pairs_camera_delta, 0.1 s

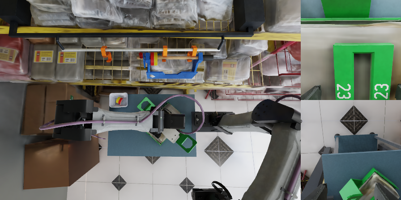R 168 320 501, -10 31 95, -99 -4 -9, 43. L 58 122 726, 17 25 95, -65 75 -8, 67. Camera 775, -2 -13 -99

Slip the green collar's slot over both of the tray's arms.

R: rotation rx=+0.1 ry=+0.1 rz=+0.0 grip=+1 | L: position x=+0 y=+1 z=-1 rotation rx=-0.3 ry=+0.0 rz=+0.2 grip=-5
